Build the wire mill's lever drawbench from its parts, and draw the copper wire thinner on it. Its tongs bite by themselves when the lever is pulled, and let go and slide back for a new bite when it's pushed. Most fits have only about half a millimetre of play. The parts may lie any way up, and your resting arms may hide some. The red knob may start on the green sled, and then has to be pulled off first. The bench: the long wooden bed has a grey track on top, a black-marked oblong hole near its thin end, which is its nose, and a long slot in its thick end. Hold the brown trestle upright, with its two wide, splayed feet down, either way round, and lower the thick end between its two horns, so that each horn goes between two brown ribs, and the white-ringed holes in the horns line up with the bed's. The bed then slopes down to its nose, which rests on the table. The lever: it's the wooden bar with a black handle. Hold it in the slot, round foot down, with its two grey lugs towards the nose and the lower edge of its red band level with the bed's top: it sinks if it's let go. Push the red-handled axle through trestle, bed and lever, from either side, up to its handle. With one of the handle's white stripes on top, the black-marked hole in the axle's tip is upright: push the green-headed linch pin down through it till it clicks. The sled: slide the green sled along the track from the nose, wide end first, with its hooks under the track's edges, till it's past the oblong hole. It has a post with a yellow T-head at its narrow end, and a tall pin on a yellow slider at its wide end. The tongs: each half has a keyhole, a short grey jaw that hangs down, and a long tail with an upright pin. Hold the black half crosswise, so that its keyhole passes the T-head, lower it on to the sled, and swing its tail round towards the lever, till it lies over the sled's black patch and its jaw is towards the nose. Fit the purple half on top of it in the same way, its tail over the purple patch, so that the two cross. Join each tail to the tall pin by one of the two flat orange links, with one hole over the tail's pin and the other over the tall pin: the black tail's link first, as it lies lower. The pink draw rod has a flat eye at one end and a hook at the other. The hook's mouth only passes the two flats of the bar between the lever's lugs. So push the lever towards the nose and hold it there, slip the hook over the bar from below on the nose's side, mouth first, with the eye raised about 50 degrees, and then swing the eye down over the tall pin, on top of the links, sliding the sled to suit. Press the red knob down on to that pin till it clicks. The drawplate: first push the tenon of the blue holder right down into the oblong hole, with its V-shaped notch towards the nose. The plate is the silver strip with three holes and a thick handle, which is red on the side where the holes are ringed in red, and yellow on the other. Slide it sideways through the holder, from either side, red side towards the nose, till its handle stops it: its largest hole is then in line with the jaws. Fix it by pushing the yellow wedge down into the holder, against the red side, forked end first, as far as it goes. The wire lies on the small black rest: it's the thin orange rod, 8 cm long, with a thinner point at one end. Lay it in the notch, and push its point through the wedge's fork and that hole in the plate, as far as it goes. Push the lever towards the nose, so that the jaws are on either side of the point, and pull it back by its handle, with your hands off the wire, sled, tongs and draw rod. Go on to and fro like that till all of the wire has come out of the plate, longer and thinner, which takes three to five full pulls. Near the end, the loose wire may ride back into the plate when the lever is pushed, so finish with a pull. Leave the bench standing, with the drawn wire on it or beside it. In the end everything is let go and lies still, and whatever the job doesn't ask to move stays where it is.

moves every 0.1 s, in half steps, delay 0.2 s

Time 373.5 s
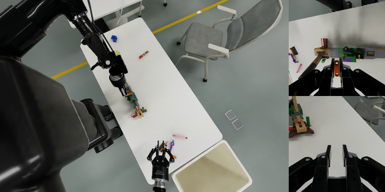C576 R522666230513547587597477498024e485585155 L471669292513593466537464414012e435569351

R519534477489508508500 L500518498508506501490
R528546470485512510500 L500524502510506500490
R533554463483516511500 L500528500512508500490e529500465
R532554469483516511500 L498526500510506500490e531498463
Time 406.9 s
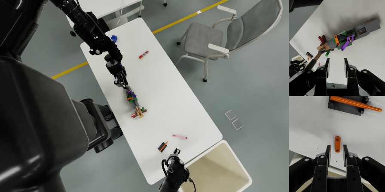C576 R544705201517598495550495587025e505588189 L472666305528586457489459410034e427560356

R498504502 L512430496475474510500
R498502502 L509430495474474512500
L511430494474476512500
L510432497475476512500
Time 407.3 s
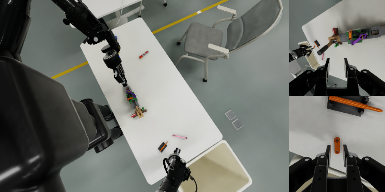C576 R545706201515599494550498587025e505590191 L473651304531579447509443419034e419555359

L512434496475476512500e465490507
L509436495474478512500e467494507
L507442495472478514500
L508446497474478516500
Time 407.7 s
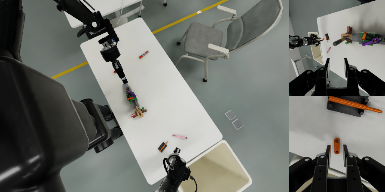C576 R545706201515599494550498587025e505590192 L475637302534572439528430434034e412551360

L506468499487488508500
L504474499487490508500
L504470497480488513500
L504472499483490511500
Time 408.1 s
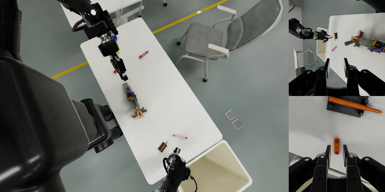C576 R544706201514599494550498587025e505590192 L477626301536563431544424453034e408549360

Re503496510 L504478499485490510500
Re504496512 L502480498485490510500
L502484500487492510500
L500486500489492508500
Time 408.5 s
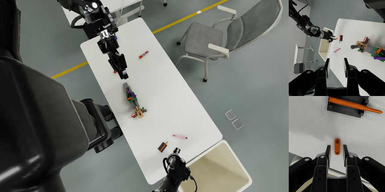C576 R544706201514599494550498586025e505589192 L478621300537557427554423467034e407549360

L502486498487492508500
L499486496483492511500
L500486500484492513500
L500492500487494510500
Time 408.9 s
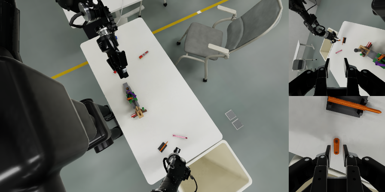C576 R544706201514599494550498587025e505589193 L478617300538552424560423478034e407548360

L500498500495498505500
hold
hold
hold
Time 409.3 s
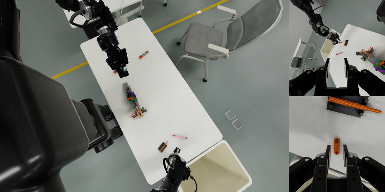C576 R544706201514599494550498587025e505589193 L479615300538549422565425485034e407548360

hold
R498506500
R496510501
R496512499
R498512498498500502500
R500514498
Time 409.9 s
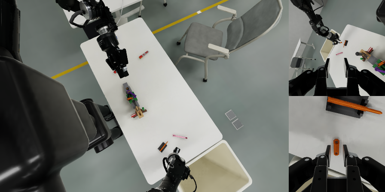C576 R544707202515599494550498587025e505590193 L479616300538549421565425485034e407548360

R498510500
R498512498
R500512498
R498510498
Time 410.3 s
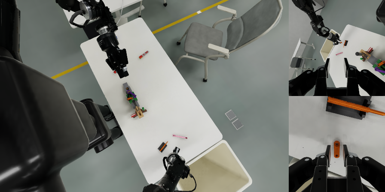C576 R545709201514599494550499587025e504593195 L479616300538549421565425485034e407548360

R500510500
R502514500
R498510498
R500508498
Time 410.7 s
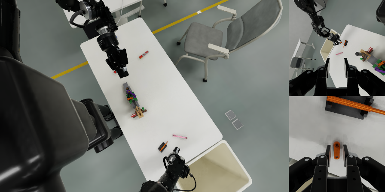C576 R545711201514599493550499587025e503595196 L479616300538549421565426485034e407548360

R504506497
R502506498
R498504498
hold
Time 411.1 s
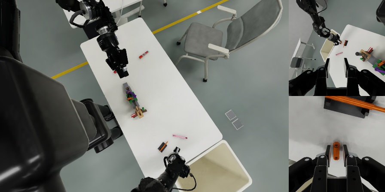C576 R546712201514599494550499587025e502598197 L479616300538549421565426485034e407548360

hold
R498502498500500500475
R498502498500500500475
R500500498500500500486
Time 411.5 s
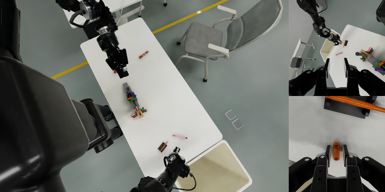C576 R546712201514599494549499587020e501598197 L479616300538549421565426485034e407548360

R498500498500500500489
R498500498500500500489
R498500498500500500489
hold
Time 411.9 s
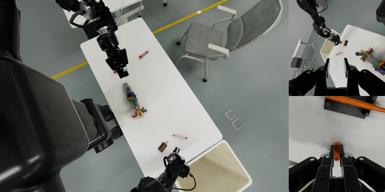C576 R546712201514599494550498587013e501598197 L479616300538549421565426485034e407548360

hold
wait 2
R500482500 L513504476500498500492
R500464500 L525508454500498500492
R505452505510500499490 L514504461500502500495
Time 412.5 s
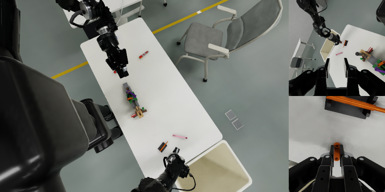C576 R545712201514599494550499587013e502597196 L479616300538549422565426485033e408548360

R503450510518500499490 L504502485
R492446517527502502490
R486442526535502503490
R481442533537500503490
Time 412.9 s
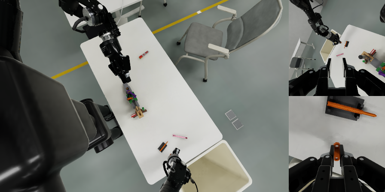C576 R543705203513599500549493587013e505588191 L481617294538549422565426485027e412548359

R479444534533502501490
R485458524522502501490
R484460527520500501490
R475454538527500502490
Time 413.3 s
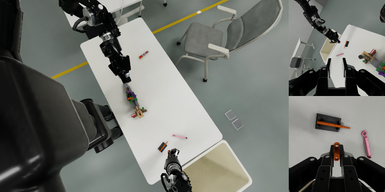C576 R538694210510596525549474583013e505578180 L482617294538549422565426485027e412548359

R477454538525500502490
R477456534523500503490
R474452542525500502490
R472450543525500502490
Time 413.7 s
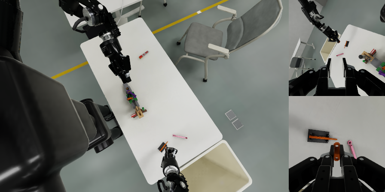C576 R533686217508591540550462578012e504573174 L482617294538549422565426485027e412548359

R472450545525500502490
R470452545525500502490
R468452545525500502490
R482470527514500502490
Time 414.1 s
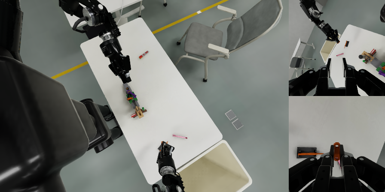C576 R525675228505582557550448569012e501569169 L482617294538549422565426485027e412548359

R482472527512500502490
R473462538519500503490
R469452547525500502490
R482470527514500502490
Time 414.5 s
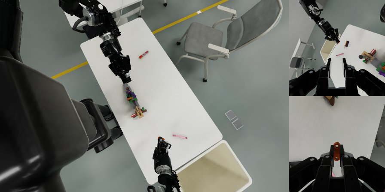C576 R520668235503574567551441562012e500567167 L482617294538549422565426485027e412548359

R480474527513500504490
R474462540519500503490
R465454548523498505490
R480474527514500502490 Le495508505
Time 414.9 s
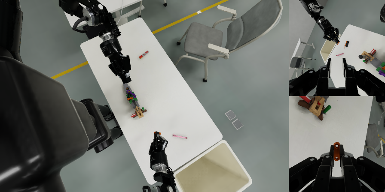C576 R515662241501566575552436556012e499566165 L482617294538549422565426485027e412548359

R480474527514500502490 Le495508505
R471464539519500503490
R465456548523498505490
R478474530514498502490
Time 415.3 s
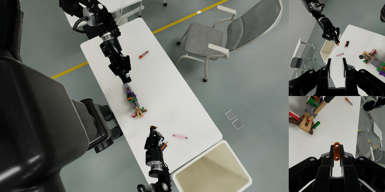C576 R509653250499554584554429546012e498567164 L482617294538549422565426485027e411549359

R475474532515498504490
R468464541521498505490
R461458550523496505490
R476476530512498502490
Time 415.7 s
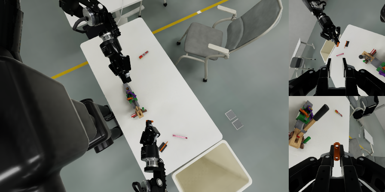C576 R503646258497543590555425537012e499568165 L482617294538549422565426485027e411549359

R476474532517498504490e495524497
R470464541523498505490e496534499
R460464544523498507490
R460464546525496506490
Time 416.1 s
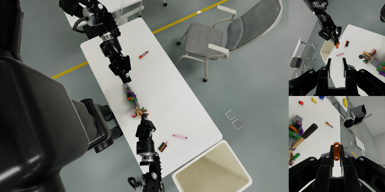C576 R499640264495532595556422529012e499571165 L482617294538549422565426485027e411549359

R461460548527496508490
R466468542523496507490e493546507
R468468541525496506490e487556506
R469470537527498508490
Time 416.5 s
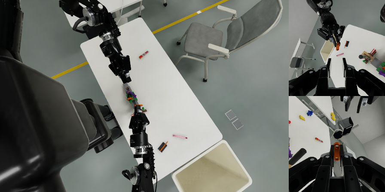C576 R490630274491511599559421514012e500579169 L482617294538549422565426485027e411549359

R472478530521498507490
R478480528519496505490
R483480525521496505490e479552507
R485482522519498505490e472554502
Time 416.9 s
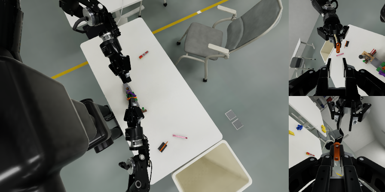C576 R485625280489496599562422503012e498588171 L482617294538549422565426485027e411549359

R486494514513500506490
R491496509509498503490
R495494509510498502490
R496492511512500502490e474538500
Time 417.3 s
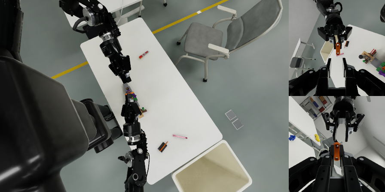C576 R481621284487483598564423495012e495596172 L482617294538549422565426485027e411549359

R494492511512498502490e467544499
R495496507511500504490
R495496509511500504490
R495494509511498504490
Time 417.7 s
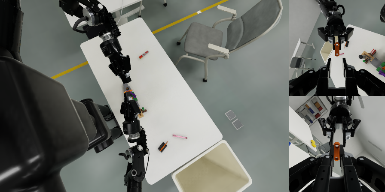C576 R480618286486474596565425490012e491602173 L482617294538549422565426485027e411549359

R497498507506498501490e478524503
Re481518497
R502504500
hold
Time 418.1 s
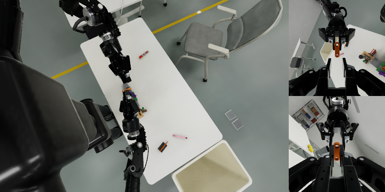C576 R479617287485468594566427486012e488607175 L482617294538549422565426485027e411549359

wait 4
L499502494
L500504488
L499504490
L500504490
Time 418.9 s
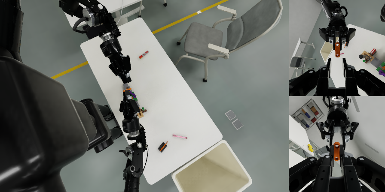C576 R479618287485468594567427485012e487607175 L482617294539549422565426485027e411549359

L502506488
L502506484
L502506484
L504506485
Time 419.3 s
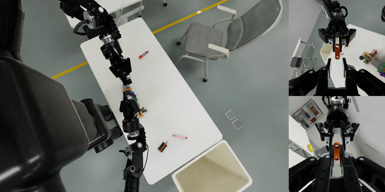C576 R479618287485468594567427485012e487607175 L482618293539549422565426485027e412550359

L506506485
L506508487
L506508487
L504506489
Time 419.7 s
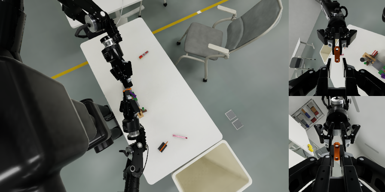C576 R479618287485468594567427485012e487607175 L483619290538549422565426485027e415550359

L503502491
L501500496
hold
hold
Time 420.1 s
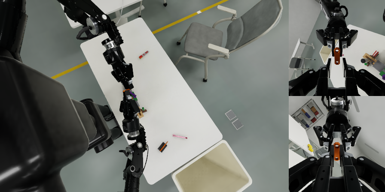C576 R479618287485468594567427485012e487607175 L484620288538549422565426485027e417551358

hold
L502500498500498500473
L502500498500498500473
L498500498500500500485
L500498498500500498489
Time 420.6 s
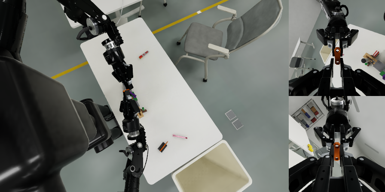C576 R479618287485468594567427485012e487607175 L484620288539549422565426485016e417551358

L500498498500500500489
L500498498498500500489
hold
hold
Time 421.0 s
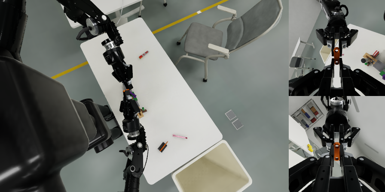C576 R479617287485468594567427485012e487607175 L484621288539549422565426485012e417551358

hold
hold
R500500500500500500514
R500500500500500500514
R500500500500500500512
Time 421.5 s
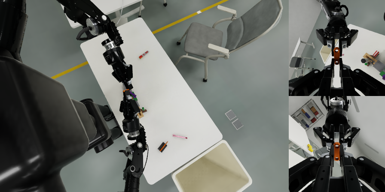C576 R479618287485468594567427485013e487607175 L484621288539549422565426486012e417551358

L500504502
L500504502
hold
hold
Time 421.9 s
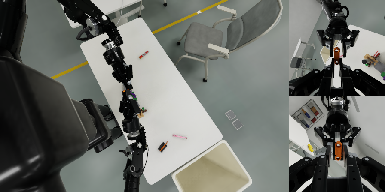C576 R479618287485468594567427486025e487607175 L484620288539548422565425486012e417551358

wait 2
R501502494
R502504488
R504506485
R504508485e471514480
R504508485e464518479
R504510483
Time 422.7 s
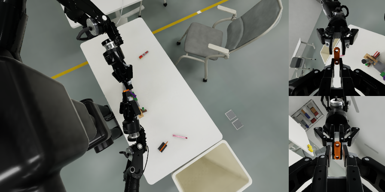C576 R479618285485468593566427485025e486607174 L484620288539549422565425486012e417551358

R500506490
R501502496
Re485508494
Re485508494
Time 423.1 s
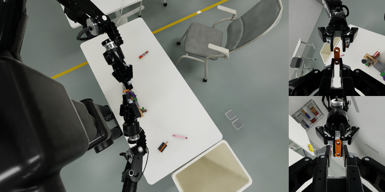C576 R479619283485468593567427485025e482609171 L484620288539549422565425486012e417551358

hold
hold
hold
hold
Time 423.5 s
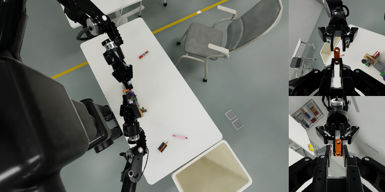C576 R480619283485468594567427485025e481610171 L484620288539549422565425486012e417551358

hold
hold
hold
hold
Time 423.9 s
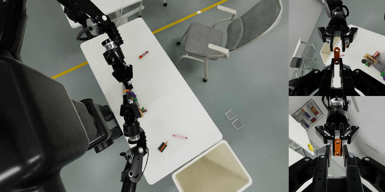C576 R480619283485468594567427485025e481610170 L484620288539549422565425486012e417551358

R506506489491500493500 L498504502508500499490
R511514480484500486500 L499510504514502500490
R522522470476500477500 L499516504520504499490
R527526468474498474500e508458462 L501526506524502498490
R535528464472500474500e507458465 L499542506530504499490
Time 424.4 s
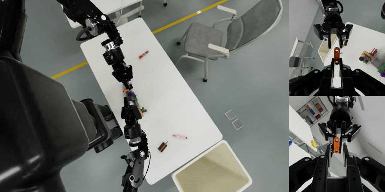C576 R481621281483477596562422492025e482607167 L484623289539554425565427480012e417550357

R535532464472500476500 L497552509532506499490
R537536464472500476500 L498560510533506501490
R543536465472500474500 L498568512533506503490
R529522475483500482500 L497544505520504501490
